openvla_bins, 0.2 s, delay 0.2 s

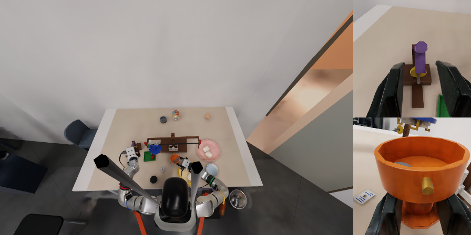R -8 311 986, -88 -31 35, 43 -84 34, 32. L -315 221 962, -30 -50 81, 95 -24 21, 34. Camera 1077, 0 -63 -78

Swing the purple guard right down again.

128 128 128 128 128 128 0 128 127 126 126 128 128 85
